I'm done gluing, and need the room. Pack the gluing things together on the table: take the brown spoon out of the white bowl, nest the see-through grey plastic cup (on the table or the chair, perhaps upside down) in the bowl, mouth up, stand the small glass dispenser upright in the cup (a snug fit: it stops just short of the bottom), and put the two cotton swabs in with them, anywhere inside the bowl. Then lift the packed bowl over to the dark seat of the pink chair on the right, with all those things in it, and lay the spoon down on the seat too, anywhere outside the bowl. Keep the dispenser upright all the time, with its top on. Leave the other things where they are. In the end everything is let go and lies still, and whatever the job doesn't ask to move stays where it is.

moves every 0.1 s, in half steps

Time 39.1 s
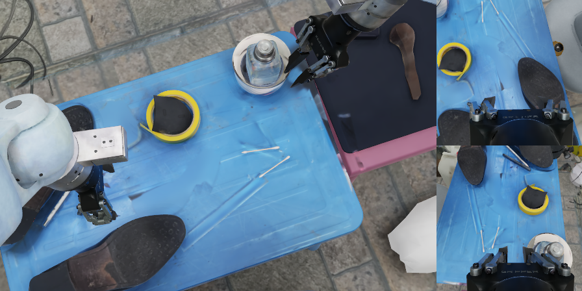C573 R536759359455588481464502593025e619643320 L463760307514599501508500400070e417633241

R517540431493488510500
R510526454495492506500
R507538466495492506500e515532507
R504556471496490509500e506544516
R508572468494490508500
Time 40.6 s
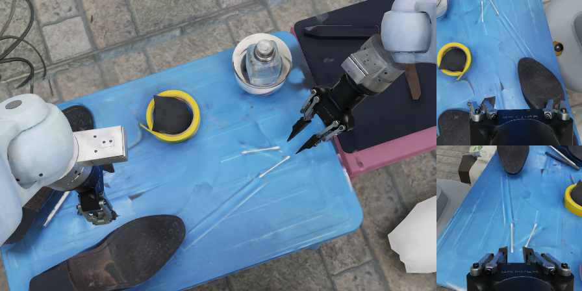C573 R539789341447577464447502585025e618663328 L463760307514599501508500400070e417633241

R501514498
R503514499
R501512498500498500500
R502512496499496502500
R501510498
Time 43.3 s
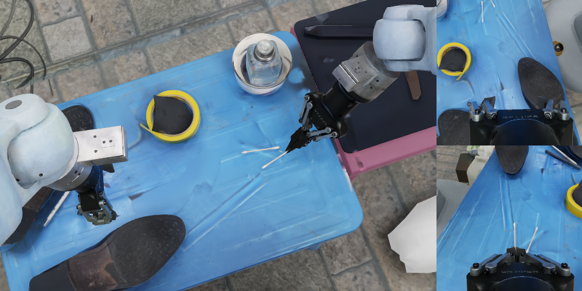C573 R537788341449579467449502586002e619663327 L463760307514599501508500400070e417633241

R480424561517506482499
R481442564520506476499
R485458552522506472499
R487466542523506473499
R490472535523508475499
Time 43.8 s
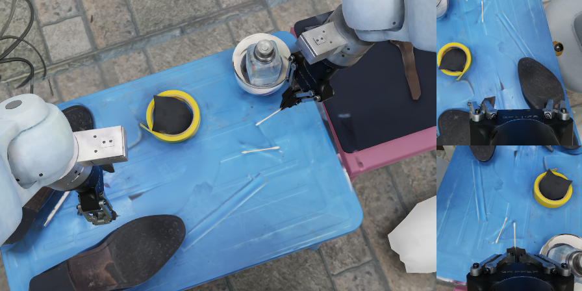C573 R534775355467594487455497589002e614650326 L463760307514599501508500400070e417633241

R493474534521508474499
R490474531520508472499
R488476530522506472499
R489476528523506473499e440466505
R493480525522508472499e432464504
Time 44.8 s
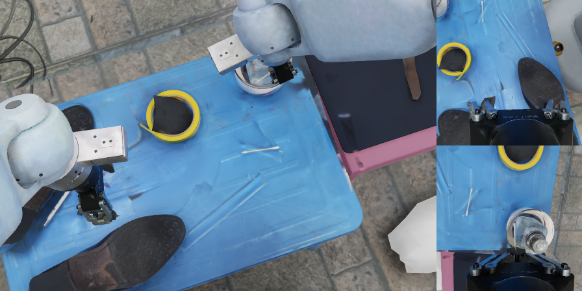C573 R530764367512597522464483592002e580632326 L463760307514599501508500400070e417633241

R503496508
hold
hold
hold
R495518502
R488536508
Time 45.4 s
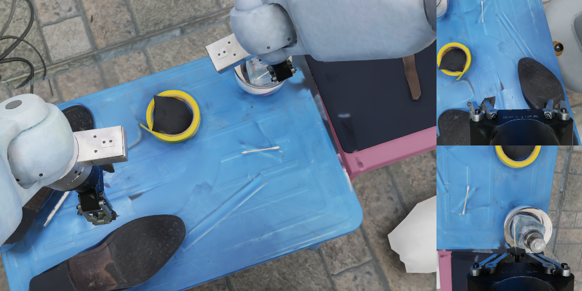C573 R530766369514596524464483592002e577632326 L463760307514599501508500400070e417633241

R486546507e449516510
R486542507e444508503
R498524508501500498514
R503510503501502498509
R499500502500500500506
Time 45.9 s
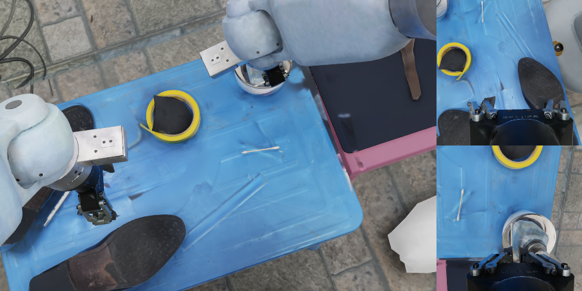C573 R528772370514596523465483592011e569634328 L463760307514599501508500400070e417633241

hold
hold
hold
R496470494
R492442488499500502500
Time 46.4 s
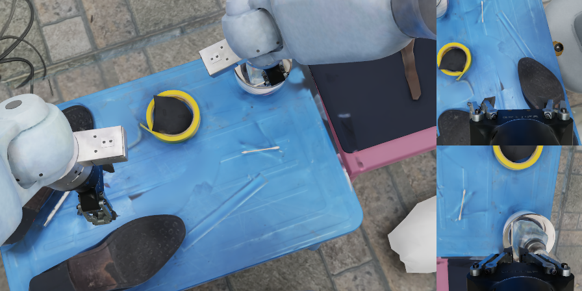C573 R527769369514596523464483592010e571632327 L463760307514599501508500400070e417633241

R522452490496504514500
R555478490489508524500e576462474
R566496491489508519500e561470478
R559502487488508521514
R561514478485508528514
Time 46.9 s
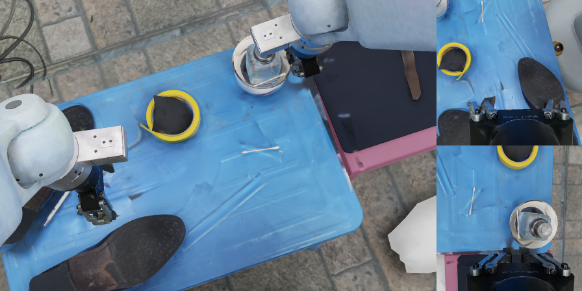C573 R539765368496599514472485595017e587626322 L463760307514599501508500400070e417633241

R544534461484512530511
R508546444484510530500
R494534455489506519500
R491536458489506515500
R475540453488506521500
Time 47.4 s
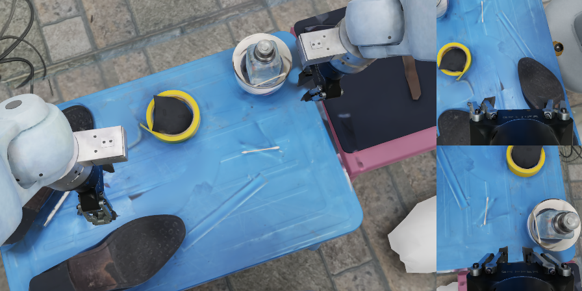C573 R542775359476597505482491598024e605635322 L463760307514599501508500400070e417633241

R480548447487506523500e545554512
R479544451488506521500e541554510
R478538457490506517500
R481532460491504515500
R484526468491504514500
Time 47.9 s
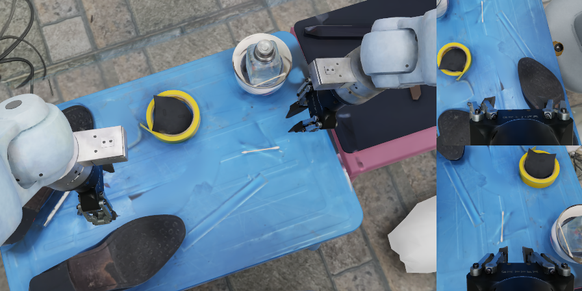C573 R538785349462592498487497599024e612645325 L463760307514599501508500400070e417633241

R490518478496502509500
R490514484497502507500
R490512484497502507500
R491512485497502505500
R492508490497502505500
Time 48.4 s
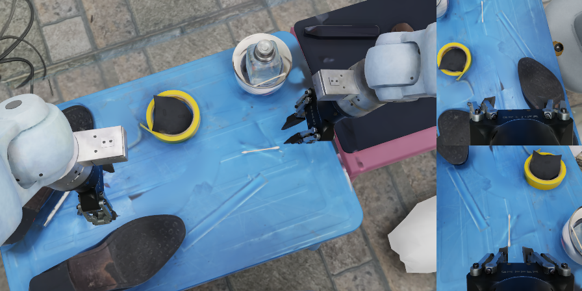C573 R537789345456590496489499599024e614650326 L463760307514599501508500400070e417633241

R492506488497502505500
R494508489
R493508490497500505500
R492506488497500505500e511516501
R498504495
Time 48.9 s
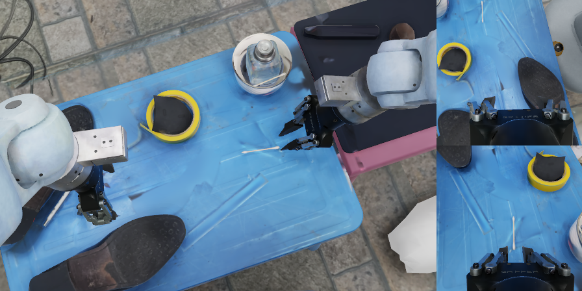C573 R536791343452588495490500600024e616653326 L463760307514599501508500400070e417633241

R496500498
R496500498
hold
hold
hold
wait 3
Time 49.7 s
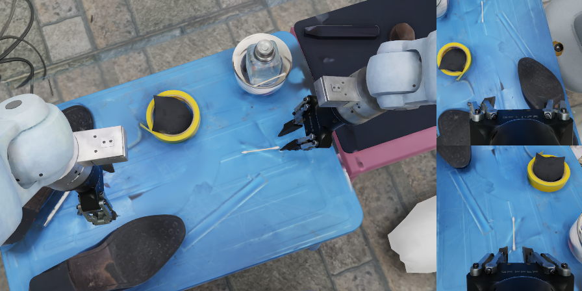C573 R535791342452588495490500600024e615654327 L463760307514599501508500400070e417633241

R488514497499500502488
R478530496499502502488
R481532498498502499491
R487522499
R492514503
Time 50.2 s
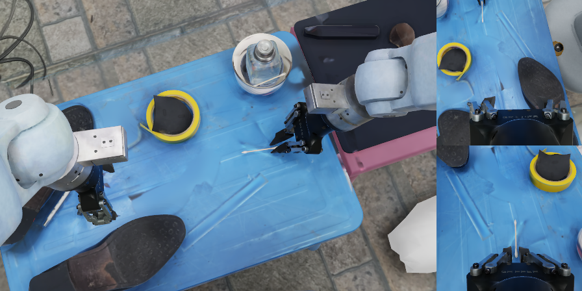C573 R532797341452587495491501600013e612657330 L463760307514599501508500400070e417633241

R495510502
R498504504500500500488
R501504503501500498488
R503502503501500498494
hold
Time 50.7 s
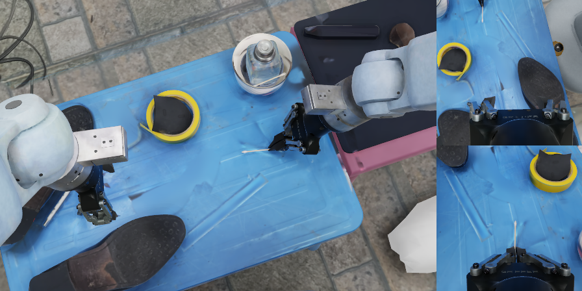C573 R531797341452587495491501600003e611657330 L463760307514599501508500400070e417633241

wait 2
R502470501
R501436503
R493416506505490498498e530452468
R493418510510478492498e512448475
R489432515513472486498
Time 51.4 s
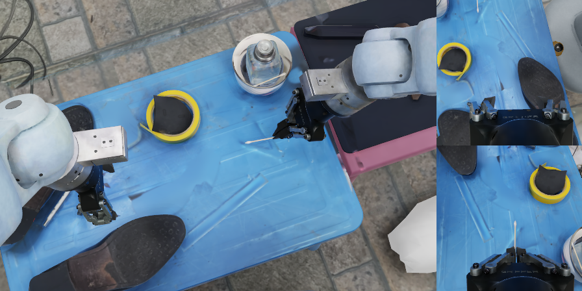C573 R532784343456590494484498599003e615649325 L463760307514599501508500400070e417633241

R485444517516468485498
R487452518516466485498
R489454519516466485498
R489454524518468484498
R490454522516468483498
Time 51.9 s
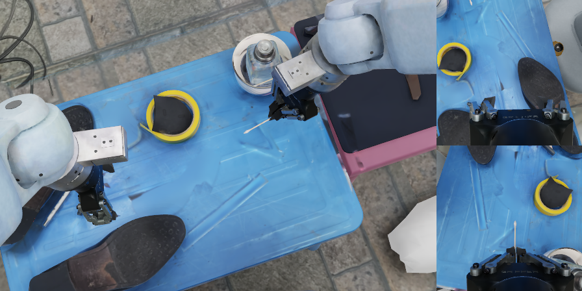C573 R528770348473596497452489587003e602635323 L463760307514599501508500400070e417633241

R491454520516468483498e463462489
R489454524516468485498e466464487
R486458525516468485498
R486464531516466483498
R484476534516466483498
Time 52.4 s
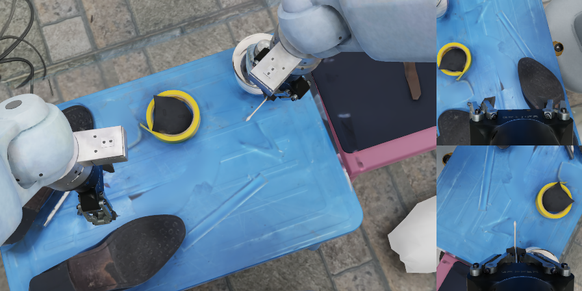C573 R524760355488599506427487567003e590626321 L463760307514599501508500400070e417633241

R482486540516468483498
R480494544516468485498
R480498544516468485498e446502506
R483498545515468483498
R480498544515468483498
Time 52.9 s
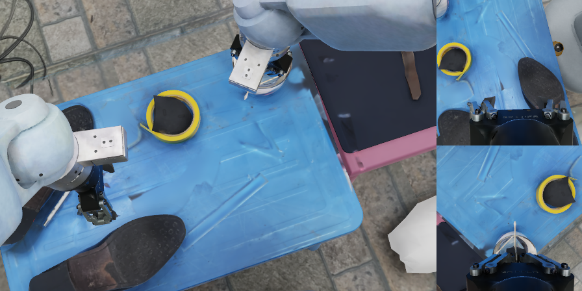C573 R518758365499598518409491541003e575624321 L463760307514599501508500400070e417633241

R478498547516468483498
R479500545515468483498
R483502543514470484498e471518511
R487502538513474486498e486522516
R490504522509482491498
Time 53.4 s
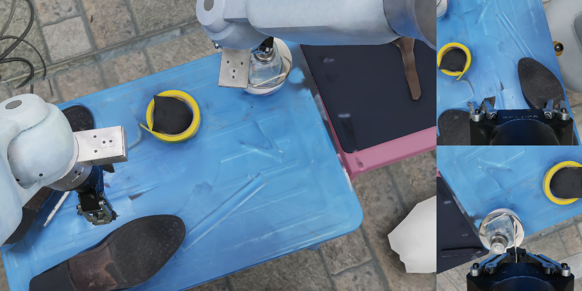C573 R513758375506595532401501515003e566627322 L463760307514599501508500400070e417633241

R491508514509482491498
R492512512509482491498e492518512
R496516509507484490498e501524518
R497514503503488493498
R497510503504490495498
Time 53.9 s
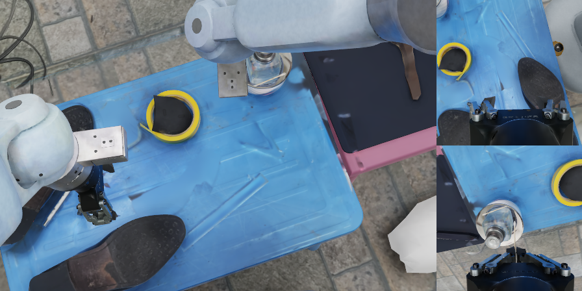C573 R511761377508592539400508502003e563630325 L463760307514599501508500400070e417633241

R499510502504490495498
R503514497503490495498e510520516
R503516497503490495498e516524518
R500512496
R498506495
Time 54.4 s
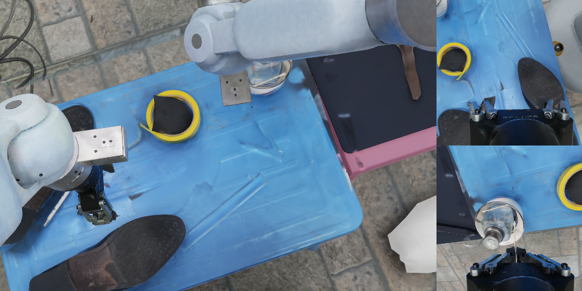C573 R511764378508590542401511495003e564634327 L463760307514599501508500400070e417633241

hold
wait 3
R506518496
R510538492501500498498
R514548489
R512546488e511538523
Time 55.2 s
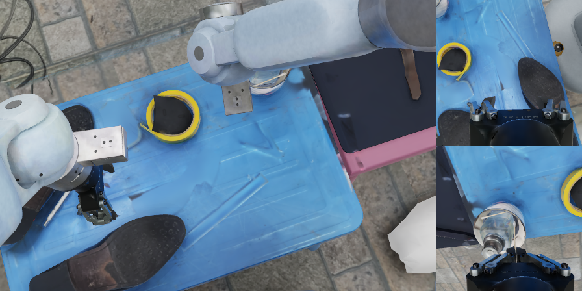C573 R512770377508590543401512495003e563637328 L463760307514599501508500400070e417633241

R507526494500498500514e516528518
R503512493500500500508
R496500498500500500505
hold
hold
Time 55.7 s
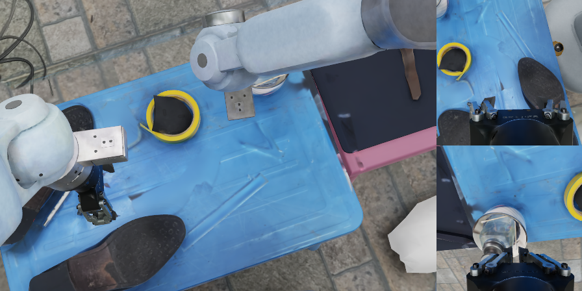C573 R513772376508590543401512495010e565639330 L463760307514599501508500400070e417633241

hold
R499470488
R495440478499500502500
R498404486496494509500
R509390495493490515500e610446472
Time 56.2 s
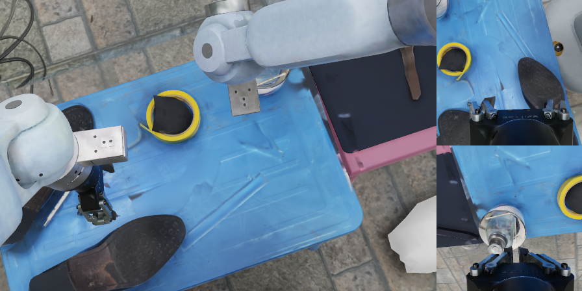C573 R513762373506591541401510493010e570633327 L463760307514599501508500400070e417633241

R536422512495494515500e623470477
R559468512494494513500
R572492511493494510500
R547494508497498507500
R542512509496496509506
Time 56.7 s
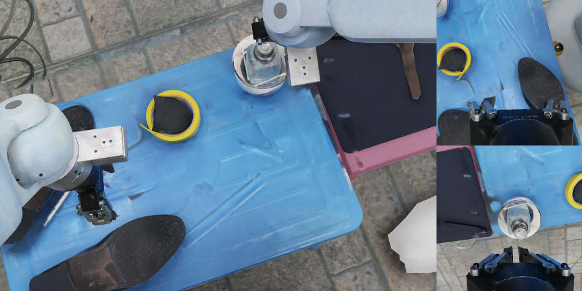C573 R525751377495593537401499488010e595630322 L463760307514599501508500400070e417633241

R551530508493492510506
R571542513492496512505
R539524507496496509500
R518540499495498506500
R500552500497496507500
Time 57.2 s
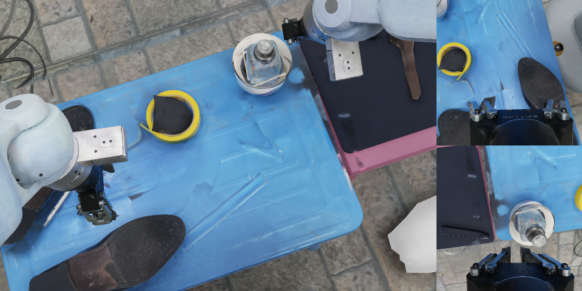C573 R534760379484593532402489482016e608636322 L463760307514599501508500400070e417633241

R512562499495498506500
R511550501495498506500e514536513
R507532503e512526508
R502526501498498504500
R496522500
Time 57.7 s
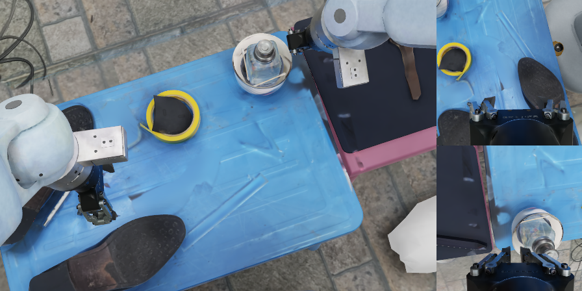C573 R536770379479593529403485480016e610643325 L463760307514599501508500400070e417633241

R502522501498498504500
R501518503
R503514503
R502514501
R500512500499500502500
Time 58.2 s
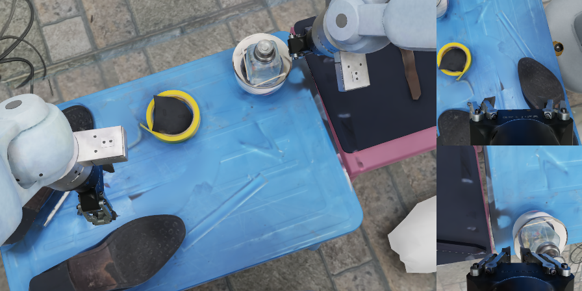C573 R536774379478593528404483480016e610645326 L463760307514599501508500400070e417633241

R500512500
R499512502499498502500
R501508503
hold
hold
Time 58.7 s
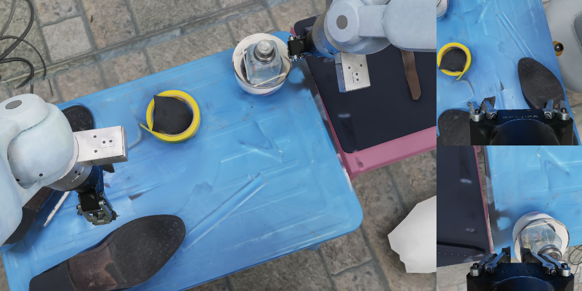C573 R536776379477593528404482479016e610646327 L463760307514599501508500400070e417633241

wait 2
R496516505
R491532509
R490538511
R490534511
R495520506499500502484
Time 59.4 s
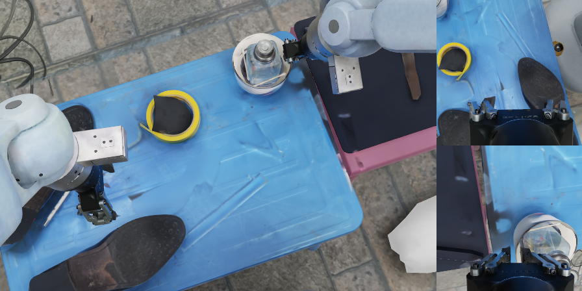C573 R535783381476593527404482479013e606650330 L463760307514599501508500400070e417633241

R497506503499500502484
R498498504502502501491
hold
hold
hold
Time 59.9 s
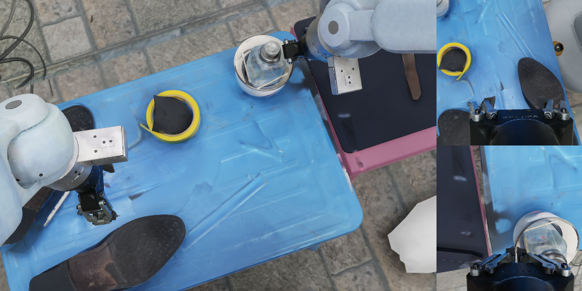C573 R535784381476593528404481480004e606650330 L463760307514599501508500400070e417633241

R498472499
R498446499
R494432504
R493434506
R497460503
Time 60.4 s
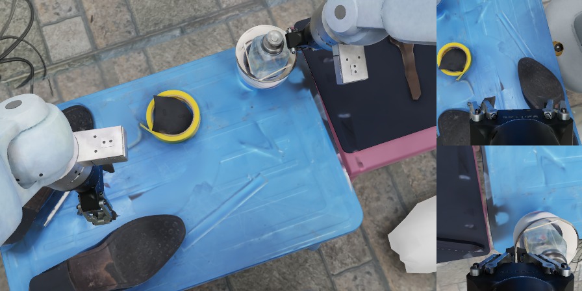C573 R535772381476593528404482480004e609645326 L463760307514599501508500400070e417633241

R495482502
hold
hold
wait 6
R526488501
R555476501
